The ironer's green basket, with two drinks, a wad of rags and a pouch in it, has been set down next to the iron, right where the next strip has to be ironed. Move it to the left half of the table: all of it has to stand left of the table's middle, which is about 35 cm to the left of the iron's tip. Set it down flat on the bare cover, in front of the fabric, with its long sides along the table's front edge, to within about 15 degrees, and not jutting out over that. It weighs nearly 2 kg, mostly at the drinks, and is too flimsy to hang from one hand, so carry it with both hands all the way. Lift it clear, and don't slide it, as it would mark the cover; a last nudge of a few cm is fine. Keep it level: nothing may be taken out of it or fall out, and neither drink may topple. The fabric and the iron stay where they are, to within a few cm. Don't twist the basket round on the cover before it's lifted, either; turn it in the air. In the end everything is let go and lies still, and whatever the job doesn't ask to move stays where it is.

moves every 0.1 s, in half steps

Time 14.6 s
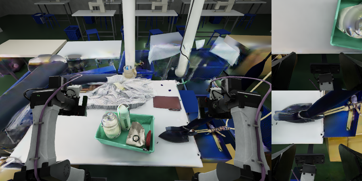C546 R591640341502589545600498498087 L417645340497589546600505496087

R486506505500500502490 L507506495500492498490
R471514509500500502490 L511512489500486498490
R438530519497502506484 L524526476501466494483
R413540526499504508490 L537526467505450492488
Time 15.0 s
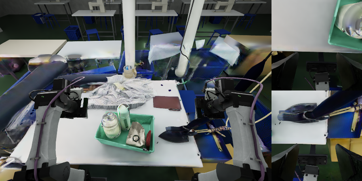C546 R584644343499590543600501501071 L419650337496591541600503503073

R388550536501508510484 L546534458507430489482
R378558543503514512490 L548540458509414487488
R369564551505518512484 L548554460509398485483
R366572556505520514489 L548562462509388485488
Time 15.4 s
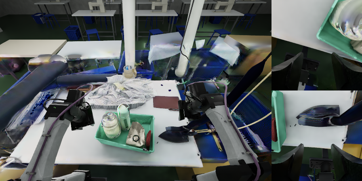C546 R562655347493591540600507503052 L430659328487592536593498537054

R368582560503522516484 L543566468509382485482
R372590561501522516490 L539568473511378485488
R385588556503522516494 L530570481511382485492
R393582553505520514500 L526570484511388487500
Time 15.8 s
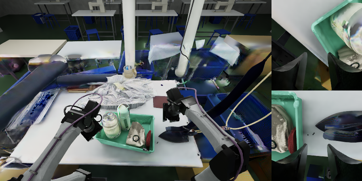C546 R542670353488592537599513498040 L440673321477594524563495578042

R414574546505518512500 L519562492513402489500
R424570541505516512500 L516558497513416491500
R447556533505512509500 L508546503510438495500
R460546525505510507500 L504538504508456497500
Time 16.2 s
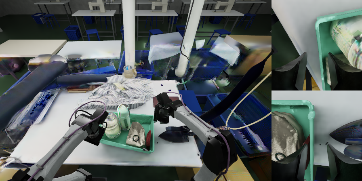C546 R531682358485591538598519493040 L445683321474595519530490595042

R476524518506508503500 L497520506506474501500
R489512513504506500500 L496510504504486502500
R495508510 L494504501502492504500
R499508506 L492502497499496506500
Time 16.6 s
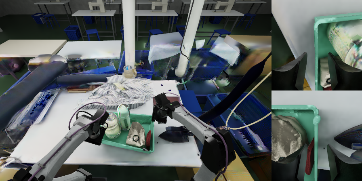C546 R529683359484590540597521492040 L446684322475595519523486596042

R500508502 L490504495497496506500
R502508502 L491504493497498508500
R500506500 L491504493497498506500
R500504500 L493502491
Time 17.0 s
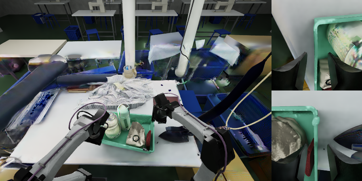C546 R529684360485590540598520491040 L446684323473594519522486597041

L493502491
L495500491
L497500492
L497500492
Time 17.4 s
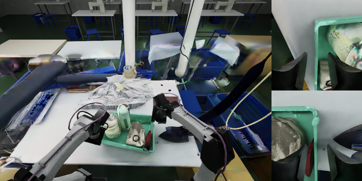C546 R529684360486591540598520490040 L445685322472594519522487597041

L499500494
hold
hold
hold
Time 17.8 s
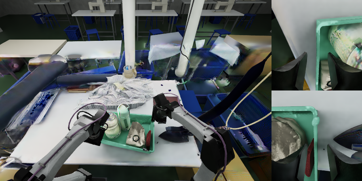C546 R529684360486591540598520490040 L445685322472594518522488597041

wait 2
R498510502 L502514504
R496522504 L503528506
R492542503 L505554512
R490560503 L510570527
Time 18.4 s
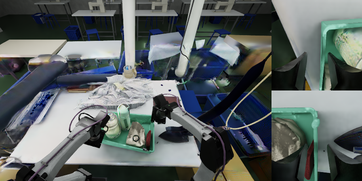C546 R528688360486591539598519491040 L444690319470594514522492597041

R488566503 L513578535508500497500
R485562509 L514574543510500495500
R485546511 L514558541512500495500
R487534511506500503500 L514544541513500493500
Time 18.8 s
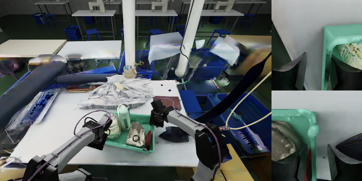C546 R527697360486591538598519491040 L445702320470594513522494597041

R491520509506500503491 L513524537515502493490
R495512508504500502491 L511514533512500495490
R497508506504502500482 L510506527510502495481
R500506502502502500487 L506502523508502497485
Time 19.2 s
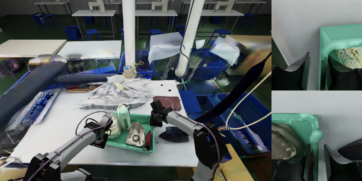C546 R526699361485590540598520491023 L446705323471594515521491597025

R500506500500500500492 L504502518506500497490
R502506498 L505502516506502499500
R502506498 L505502516506502499500
R502504498 L503502514
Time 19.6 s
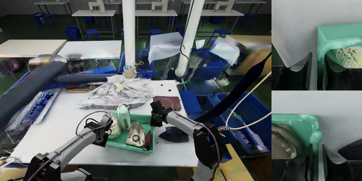C546 R526699361485590540598520491019 L446705324472594517521489597021

R502504498500500500480 L501500510502500498479
R502502498500500500480 L500500504502500500479
R504502498500500498491 L500500502500500500490
R500502496498502502494
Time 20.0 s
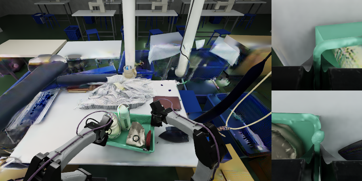C546 R525699361485590541598519493006 L447705325472594518522488597005

R502502496498504502494
R502502496498504502494
R502502496
R500502496
R500502496
R500502496
R500502496
R500502496
R500502496
R500502496
R495492506502502504494 L504488518512498497496
R491482513505502507494 L511478537523496494496
R484466525513502509494 L520454566541494488496
R477452536519500514494 L528430595562492483496
R474436540523500514494 L529410605568490480496
R472422544525500516494 L532390615574488479496
R470404542525500516494 L528372613572488478495
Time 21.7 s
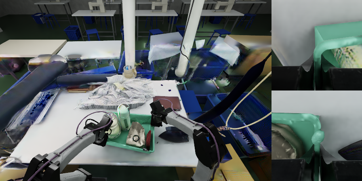C546 R525699361485590541598519493006 L447705325473594520523486596005

R472386542525502516494 L526354611572488478495
R462370541525502516494 L516338608572488478495
R454360540525500516494 L507326607572488480495
R440364541526502518494 L488328607572488482495
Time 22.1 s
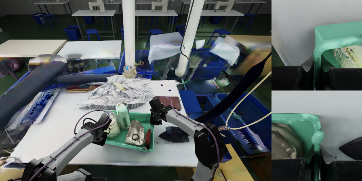C546 R523693361486590541598518493006 L445700325473594522522484596005

R427378536524502518494 L473338604570490484495
R411396530522502520494 L453352600570490486495
R399412529518500520494 L439364595567490488495
R387422528516500520494 L424372592565492490495
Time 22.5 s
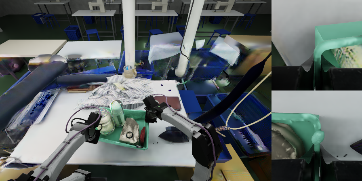C546 R513688362484589543598520495006 L435695326472593524522482596005

R379426525516500520494 L413378593567492492495
R375424525517502518494 L403384592569494494495
R373422525518502518494 L397388593570496498495
R371420529519504516494 L387390596570500500495
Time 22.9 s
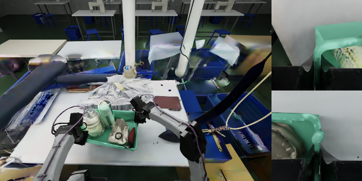C546 R495688361482590541598521497006 L418693322471594520519485597005

R369418528520504518494 L379390600572502506496
R365414530520504524494 L371390601571504510496
R363410530521506532494 L366392603569506514496
R329360525520504566494 L371406597561510510496
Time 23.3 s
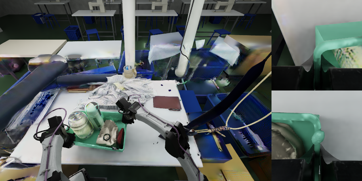C546 R476689359481590540598521500006 L400695318471594518515486598005

R291306520521502600494 L376414589556512507496
R278260516523498623494 L376410589554512507496
R266220515526494641493 L376410585553510509496
R272210516527492645490 L376410585553508511496
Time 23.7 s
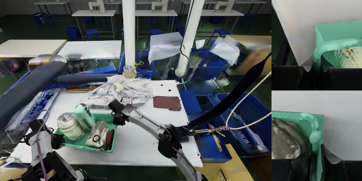C546 R460688358467585540593537499016 L384696317476596517515486598005

R276204516527492647486 L374410581553506515496
R286202511527490643483 L381414578551506515496
R296194510528488641481 L387416574551504515496
R312194509528490637479 L399426573551504515496
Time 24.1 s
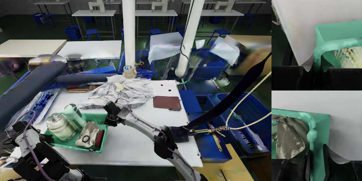C546 R445688357450577539584555499024 L369696316475595518516486598005

R325192508528490633477 L409434574549504512496
R341198508529490627476 L423444577549504512496
R351198509529492623475 L433450578549504510496
R367198510530492619474 L449450578549504510496
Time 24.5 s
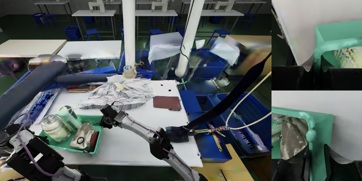C546 R436693357443573538579562499027 L360700316474595518516486598005

R377194511530492617490 L459448579549504510496
R384188514532492615490 L469446580549504508496
R390192512530492613490 L475448580549504508496
R392198512530492611490 L477454578547504508496
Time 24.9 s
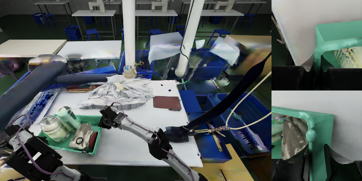C546 R434695357441570539577564500028 L357702317473594519516485598005

R395202509528492609490 L481458575546504506496
R403220511525494601490 L484462569542504506496
R406244514524494594490 L484466563538502505496
R418282517521498580490 L485472557532502505496
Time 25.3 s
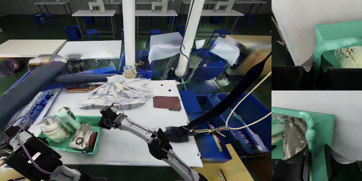C546 R433696358439569540575566500029 L357704316473594518515485598005

R428318520516500568490 L484480549526500506496
R444358521513502553490 L486484541520500506496
R458400522511504539490 L487488533514500505496
R474440522506506525490 L488496523506498505496
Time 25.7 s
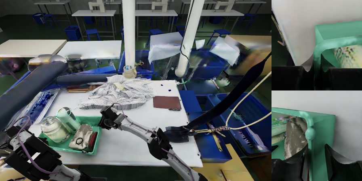C546 R433696358439568539574567499030 L357704316473595517514487598005

R490478521503506512490 L489504511500498504496
R499482516503508510523 L493504509500498502535
R505488507501508508523 L499504512500500502535
R504486504501506506521 L499504512502500500527
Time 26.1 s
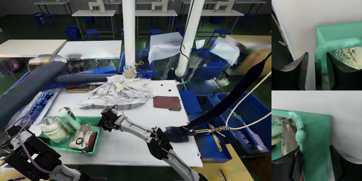C546 R433700358439569539573568496052 L357705316472595515514489598036

R499460508505504507500 L501500514
R501458506506502505500 L499500514
R501458506506502503500 L499500514
R503458506506502503500 L499500512
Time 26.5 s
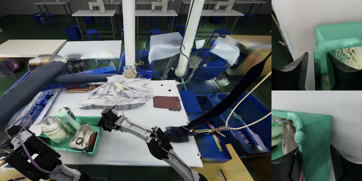C546 R433700358438568540573569495053 L357705316472595515515489598037

R503458506506500503500 L499500514
R503458506506500503500 L499500512
R501460506506500503500 L499498512
R499462506506500505500 L499498508
R497470506506500505500 L499498506
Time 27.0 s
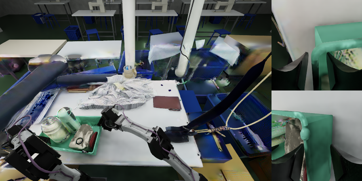C546 R434697358439568541573569495053 L356705317472595515514488598037

R496482504 L500498504
R496494502 L502498504
R496500502 L502498504
R496502502
R496502502
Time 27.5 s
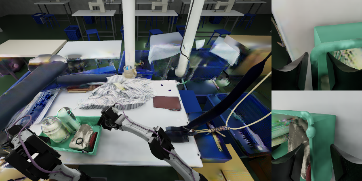C546 R434695358439567542572569496053 L356705317471595516514488598037

R496502502
R496502502
R496502502
R496502502
hold
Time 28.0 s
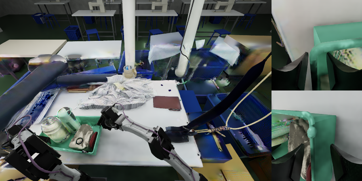C546 R434695359438566542572569496053 L357705317472595516514488598037

hold
R498504500
R500504500
R500506500
R500506500
R510486499 L498476496
R522466498 L499456492
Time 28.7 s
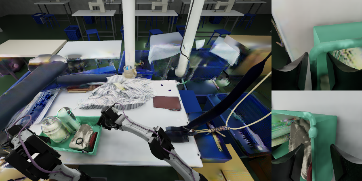C546 R433694359438566542572570496053 L356705317472595516514487598037

R541434496 L497418484
R559402493 L498390476
R581384491 L504378456
R596386484 L510378433
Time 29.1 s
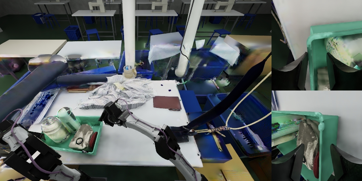C546 R441680360438564545570571497053 L353691317470594518514486598037

R584422481494496495500 L518404433
R562456477493494493500 L523428446494504495500
R534496475491492493500 L525458464495506493500
R523524470487492491500 L524474474496506496500
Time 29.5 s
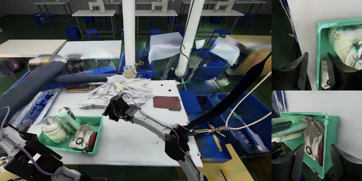C546 R449669361437562547569572498053 L354682312471594517514487598037

R517526471487494491500 L518482478
R514516475489494493500 L512482481
R512512477491494493500 L510482481
R512512479492496495500 L508482481
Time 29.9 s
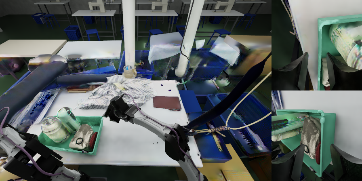C546 R450671360438564545571571497053 L355681310473595517515487598037

R512508483492496495500 L507482485
R509502487 L505486492
R503494492 L502494496
R502490498
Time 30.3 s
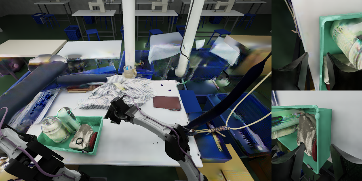C546 R451673358439567541572569496053 L356679309472595517515487598037

R500488500
R500490502
R498496502
hold
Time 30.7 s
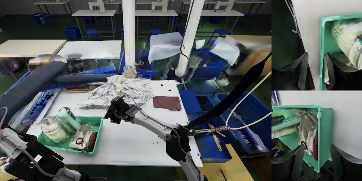C546 R451672358438567542572569496053 L356679309472595517516487598037

hold
hold
hold
hold
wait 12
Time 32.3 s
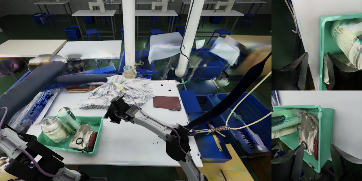C546 R451671358438566542572570496053 L356679309472594517516487598037

R500504502
hold
hold
R500506500
